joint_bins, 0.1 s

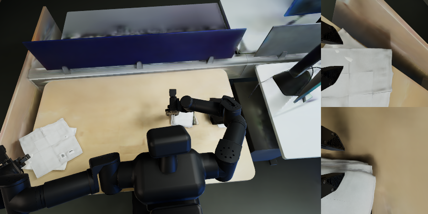R joints -70 -35 94 -92 -140 18 -66, 459 -96 48, 20 -1 -98, -8 -100 0, 44. L joints -41 115 -90 -78 110 13 -13, 183 831 180, 45 34 -83, 53 -85 -6, 43. Camera -112 32 1289, 46 -3 -89, -8 -100 -1

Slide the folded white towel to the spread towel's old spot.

128 128 128 128 128 128 128 104 127 129 127 125 129 126 131 103
